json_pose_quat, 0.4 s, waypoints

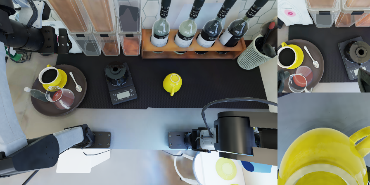R 28 -459 36, 32 -16 -93, -34 -94 4, 84. L 281 273 312, 49 1 -87, 0 -100 -1, 98. Camera -10 -4 693, 33 1 -95, 1 -100 -1
{"right": {"position": [0.028, -0.459, 0.036], "rotation": [0.051, 0.969, -0.167, 0.177], "gripper": 0.084}, "left": {"position": [0.281, 0.273, 0.312], "rotation": [0.004, -0.968, 0.001, -0.251], "gripper": 0.098}}

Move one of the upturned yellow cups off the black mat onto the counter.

{"right": {"position": [0.030, -0.450, 0.028], "rotation": [0.029, 0.968, -0.169, 0.183], "gripper": 0.067}}
